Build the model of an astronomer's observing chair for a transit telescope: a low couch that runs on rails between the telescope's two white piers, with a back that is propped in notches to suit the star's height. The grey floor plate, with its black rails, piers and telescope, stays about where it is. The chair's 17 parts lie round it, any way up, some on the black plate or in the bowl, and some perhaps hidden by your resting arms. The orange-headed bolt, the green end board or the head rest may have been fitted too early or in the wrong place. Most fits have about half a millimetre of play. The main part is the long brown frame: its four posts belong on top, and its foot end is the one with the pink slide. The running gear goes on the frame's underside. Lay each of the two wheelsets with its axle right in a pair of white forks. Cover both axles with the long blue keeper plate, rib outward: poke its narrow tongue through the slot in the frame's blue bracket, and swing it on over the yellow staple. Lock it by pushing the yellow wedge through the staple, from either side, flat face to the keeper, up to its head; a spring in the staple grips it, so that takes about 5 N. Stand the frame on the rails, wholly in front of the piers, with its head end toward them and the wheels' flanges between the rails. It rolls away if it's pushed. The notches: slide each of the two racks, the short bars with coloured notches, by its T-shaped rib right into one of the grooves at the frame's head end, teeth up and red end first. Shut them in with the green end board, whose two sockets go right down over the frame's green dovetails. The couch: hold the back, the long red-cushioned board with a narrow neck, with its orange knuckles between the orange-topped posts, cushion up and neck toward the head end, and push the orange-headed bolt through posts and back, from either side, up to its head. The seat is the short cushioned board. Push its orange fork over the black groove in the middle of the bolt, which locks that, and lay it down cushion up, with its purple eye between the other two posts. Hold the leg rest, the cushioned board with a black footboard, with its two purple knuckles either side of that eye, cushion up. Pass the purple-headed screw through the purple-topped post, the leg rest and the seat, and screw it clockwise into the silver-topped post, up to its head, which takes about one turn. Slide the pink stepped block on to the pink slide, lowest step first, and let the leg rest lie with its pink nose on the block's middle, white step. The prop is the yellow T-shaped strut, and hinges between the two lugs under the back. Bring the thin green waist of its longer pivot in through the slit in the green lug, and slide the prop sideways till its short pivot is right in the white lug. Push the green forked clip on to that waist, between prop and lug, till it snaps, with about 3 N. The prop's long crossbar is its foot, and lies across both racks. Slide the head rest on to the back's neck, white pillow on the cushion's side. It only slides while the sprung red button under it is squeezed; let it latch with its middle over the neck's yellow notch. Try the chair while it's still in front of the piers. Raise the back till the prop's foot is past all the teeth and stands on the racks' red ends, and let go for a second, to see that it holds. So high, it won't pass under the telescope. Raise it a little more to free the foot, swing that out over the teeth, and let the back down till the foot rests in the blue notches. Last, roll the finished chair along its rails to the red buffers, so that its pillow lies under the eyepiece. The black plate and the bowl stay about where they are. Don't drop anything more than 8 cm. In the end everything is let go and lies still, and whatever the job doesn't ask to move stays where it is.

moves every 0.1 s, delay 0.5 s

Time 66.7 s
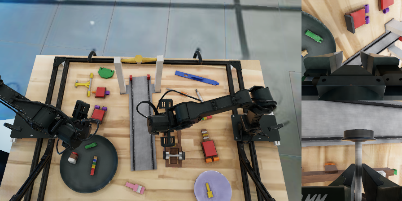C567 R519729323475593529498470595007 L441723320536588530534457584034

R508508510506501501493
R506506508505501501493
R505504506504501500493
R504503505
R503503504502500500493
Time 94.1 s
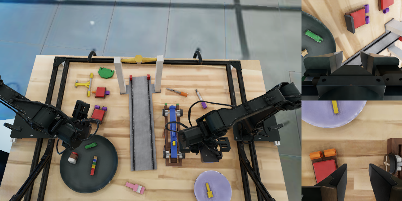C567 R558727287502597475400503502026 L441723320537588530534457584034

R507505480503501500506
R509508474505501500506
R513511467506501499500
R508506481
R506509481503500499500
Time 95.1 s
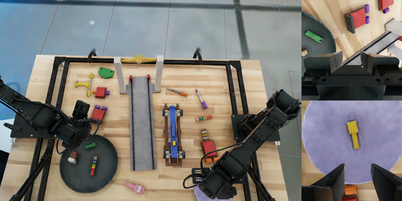C567 R568733265505599488400505503031 L441723320536588531534457584034

R498512495505501499500
R498509496504500500500
R499507497503500500500
R499506497503500500500
R499505497
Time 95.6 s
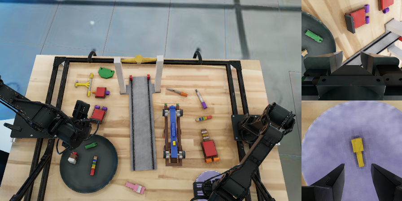C567 R569741256506600498400506504033 L441723320537588530534457584034

R498504497501500500500
R499504498502500499500
R499504498
R499503499502501500500
R499501499
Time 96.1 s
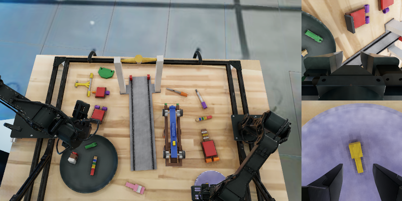C567 R569745255506600505400506504035 L441723320537588530534457584034

hold
hold
hold
R501503499497492501500
R502507499495485503500
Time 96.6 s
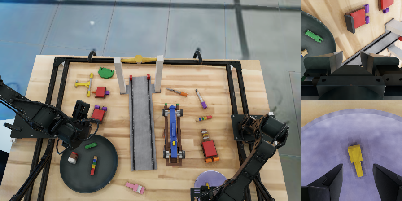C567 R568747254507599508400506505035 L441723320537588530534457584034

R502511500495483503500
R502511500496487503500
R501507500498492502500
R500505500499497501500
R500506500
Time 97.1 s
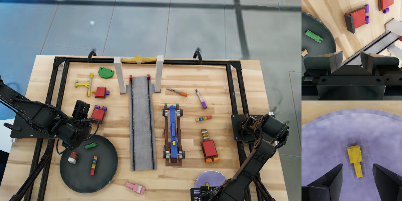C567 R569748254505600505400505495035 L441723320537588530534457584034

R501506500
R500505500
R500505500
R500505500
R500505500
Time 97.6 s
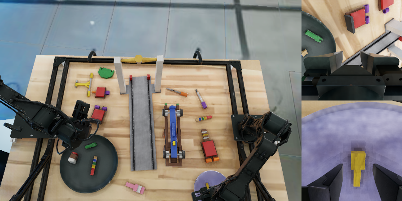C567 R569752254502600502402502482035 L441723320537588530534457584034

R500503499
R500502500500500500464
R500500500500500500464
R501500500500500500477
R500501501500500500483
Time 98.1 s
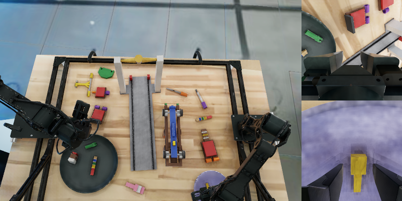C567 R569755254502600502402502482035 L441723320537588530534457584034

R500501501500500500483
R501500500500500500483
hold
hold
hold
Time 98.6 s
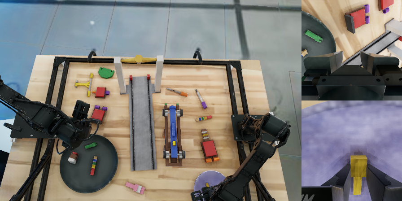C567 R569755254502600502402502482017 L441723320537588530534457584034

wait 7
R499488500500501500490
R499477501
R497470502499509500490
R495472504499517500490
R490469508500522500490
R486465511500521500490
R481463516500521500490
R479462520500521500490
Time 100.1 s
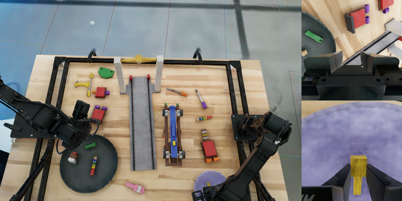C567 R569748255502600502401502486017 L441723320536588531534457584034

R475464523499520500490
R473466524499520501490
R474472523500518501490
R476478521500517500490
R478484518500514500490
